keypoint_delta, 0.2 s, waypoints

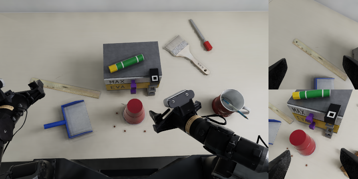R 110 651 191, -44 71 55, 86 14 50, 88. L -340 646 243, -9 66 74, 88 -29 37, 100. Camera 848, 2 93 36, 100 -2 0

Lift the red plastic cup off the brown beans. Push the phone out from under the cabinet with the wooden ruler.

R428522506519521497516511486 L479509555489540476522545423
